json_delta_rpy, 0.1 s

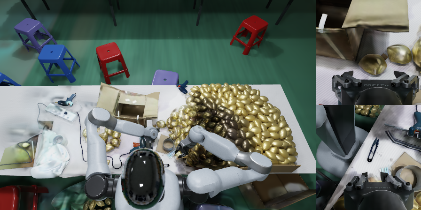R 253 -177 134, -19 37 -91, 89 45 0, 31. L 482 17 82, 49 3 -87, 5 -100 0, 99. Camera -98 -47 1413, 52 0 -85, -1 -100 -1

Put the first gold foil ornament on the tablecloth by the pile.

{"right": {"grip": 0.30}, "left": {"position": {"x": 5.7, "y": 0.1, "z": -11.1}, "rotation": {"roll": 0.0, "pitch": 0.1, "yaw": 0.5}, "grip": 0.98}}
